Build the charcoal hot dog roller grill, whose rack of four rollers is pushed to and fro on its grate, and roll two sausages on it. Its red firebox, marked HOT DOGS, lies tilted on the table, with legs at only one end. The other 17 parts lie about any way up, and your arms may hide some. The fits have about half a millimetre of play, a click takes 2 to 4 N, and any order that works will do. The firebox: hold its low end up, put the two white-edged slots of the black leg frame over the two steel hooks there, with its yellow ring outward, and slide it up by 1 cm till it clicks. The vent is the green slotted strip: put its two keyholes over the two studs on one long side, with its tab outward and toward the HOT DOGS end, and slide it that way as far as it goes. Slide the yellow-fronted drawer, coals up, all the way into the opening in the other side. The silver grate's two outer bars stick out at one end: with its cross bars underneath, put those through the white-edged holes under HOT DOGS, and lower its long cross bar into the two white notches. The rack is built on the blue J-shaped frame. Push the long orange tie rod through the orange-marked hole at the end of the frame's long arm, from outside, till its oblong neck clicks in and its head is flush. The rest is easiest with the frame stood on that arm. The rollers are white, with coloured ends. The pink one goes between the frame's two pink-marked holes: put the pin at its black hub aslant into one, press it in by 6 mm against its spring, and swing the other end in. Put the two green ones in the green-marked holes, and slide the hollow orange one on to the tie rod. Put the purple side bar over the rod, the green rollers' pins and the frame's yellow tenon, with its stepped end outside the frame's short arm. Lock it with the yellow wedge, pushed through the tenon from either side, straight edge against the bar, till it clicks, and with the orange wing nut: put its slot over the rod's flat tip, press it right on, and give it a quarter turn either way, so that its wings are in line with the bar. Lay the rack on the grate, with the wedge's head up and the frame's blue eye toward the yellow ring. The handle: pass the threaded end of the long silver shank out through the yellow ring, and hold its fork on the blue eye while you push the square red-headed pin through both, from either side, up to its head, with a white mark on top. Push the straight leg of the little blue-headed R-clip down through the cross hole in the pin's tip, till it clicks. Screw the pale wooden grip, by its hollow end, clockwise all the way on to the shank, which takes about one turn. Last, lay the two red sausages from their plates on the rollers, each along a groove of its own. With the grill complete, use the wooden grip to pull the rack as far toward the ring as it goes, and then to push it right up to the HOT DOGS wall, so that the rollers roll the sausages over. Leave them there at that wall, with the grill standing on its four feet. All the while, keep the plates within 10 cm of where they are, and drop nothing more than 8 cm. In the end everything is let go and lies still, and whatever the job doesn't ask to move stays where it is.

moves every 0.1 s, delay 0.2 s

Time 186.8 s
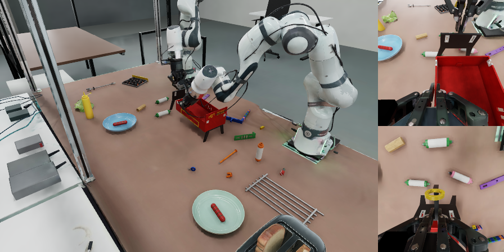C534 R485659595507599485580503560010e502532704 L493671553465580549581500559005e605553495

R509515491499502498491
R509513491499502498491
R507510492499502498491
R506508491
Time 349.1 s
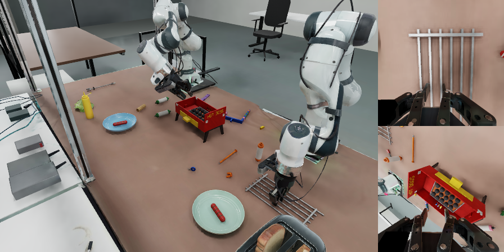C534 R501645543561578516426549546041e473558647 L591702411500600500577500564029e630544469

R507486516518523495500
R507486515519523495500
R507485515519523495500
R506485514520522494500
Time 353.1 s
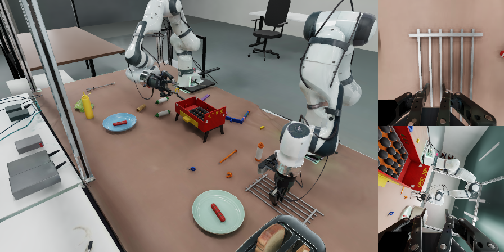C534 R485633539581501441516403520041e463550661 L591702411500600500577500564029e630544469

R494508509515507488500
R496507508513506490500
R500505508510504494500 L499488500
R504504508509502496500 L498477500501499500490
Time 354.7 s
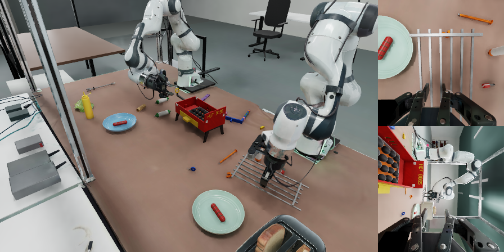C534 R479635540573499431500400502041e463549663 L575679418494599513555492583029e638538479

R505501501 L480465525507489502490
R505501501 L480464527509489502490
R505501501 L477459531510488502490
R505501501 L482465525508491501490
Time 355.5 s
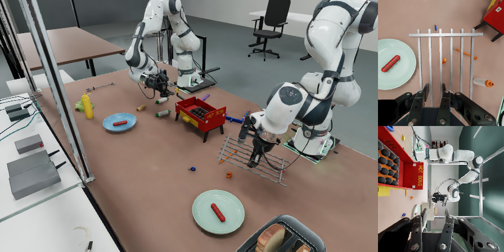C534 R480635541573499432499400501041e463549663 L562663429486596526539481590029e643536484

L484463528508492501490
L485461531509492500490
L484459533510492500490
L487464528508493500490
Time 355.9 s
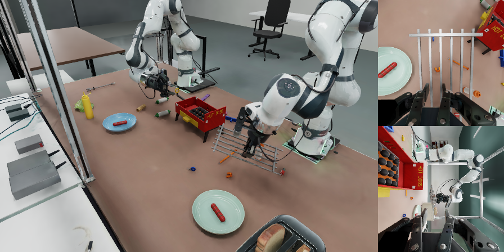C534 R481635541573499432499400500041e463549663 L556655436483593533533474591029e644535486

R501501501 L489466525507494500490
R502501501 L492470523506495500490
R502501501 L493472522506495500490
R501501501 L494474521505495500490
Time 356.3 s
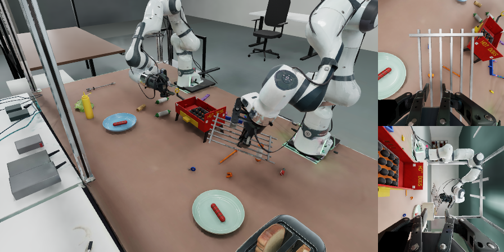C534 R480635541573499431499400500041e463549664 L552647442481590538529468590029e646535488

L495476519505496500490
L497478518505496499490
L498479516504497499490
L498480515504497499490
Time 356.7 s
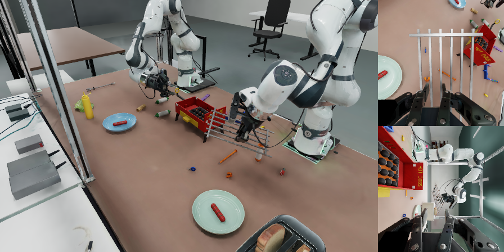C534 R481635541573499432499400500041e463549664 L550643446479589541527465590029e647534489

L497480515504497500490
L497480515504496500490
L498483514503497499490
L500485512502497499490
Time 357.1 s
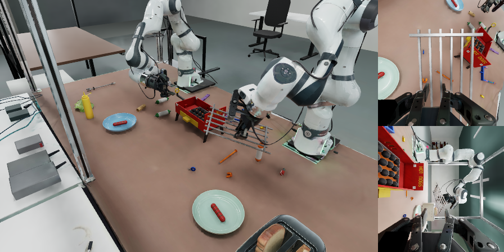C534 R481636541573500432499400500041e463549664 L549641447479588543526463589029e647534490

L500486511502498499490
L501487510502498499490
L501487509502498499490
L501487509502498499490
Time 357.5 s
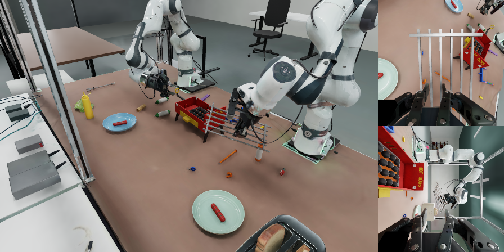C534 R481636541573500432499400500041e463549664 L548640448479587544525462589029e648534490

L501488509502498499490
L501488509502498499490
L501488508502497499490
L501488508502497499490
L501488508
L501488508
L501488508
L501489507
L501492505
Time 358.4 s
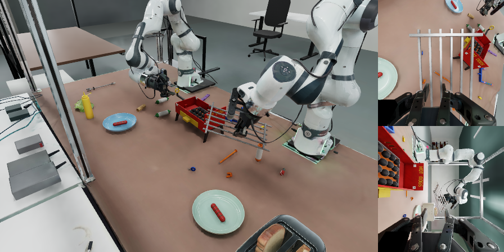C534 R481636541573500432499400500041e463549664 L548639449479587544524461589029e648534490

L502495503
L502499501
L502502500
L501504500
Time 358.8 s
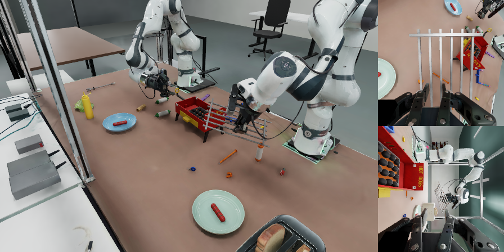C534 R481636541573500432499400500041e463549664 L548636451478587544523460589029e650534491

L501504500
L501504500
L501504500
L501504500
L501504500
L501504500
L501503500
L496491509502500501490
L491479518505498501490
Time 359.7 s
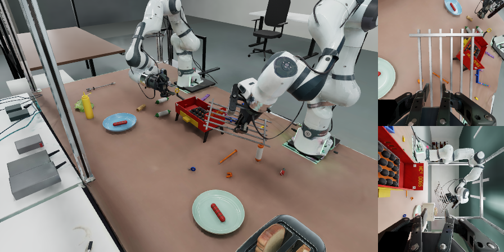C534 R481636541573500432499400500041e463549664 L549636451478587545522460589029e650534492

R500500500 L488468527507498501490
L490471521506498500490
L489467522506498500490
L488466524507498500490
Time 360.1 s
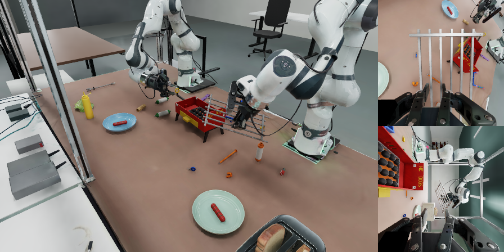C534 R481635541573500432499400500041e463549664 L547633456477584549521455587029e651534492

L487465528508498500490
L482470533510498500490
L478475537512499501490
L478482533511499501490
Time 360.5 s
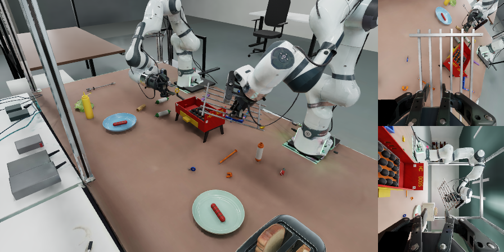C534 R481635541573500432499400500041e463549664 L544624464476580556520448583029e652533494

L474491533512499500490
L471499532512499500490
L467505533514499500490
L465510534515499500490
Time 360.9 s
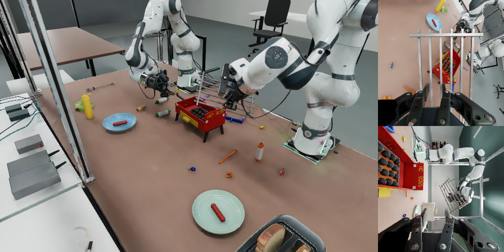C534 R481635541573500432499400500041e463549664 L539619476473572565520438576029e652533494

L464512534515499499490
L463512534515499500490
L471509522510500500490
L470508522511499500490
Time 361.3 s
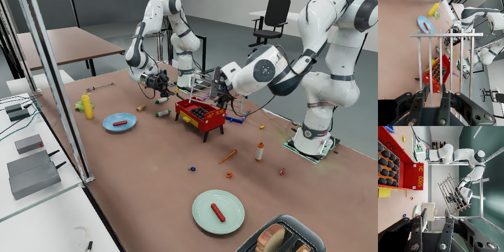C534 R481635541573500432499400500041e463549664 L531621487471560574518427566029e646534492

L468507524512499501490
L465508529514498501490
L472508522510499501490
L471510523511499501490
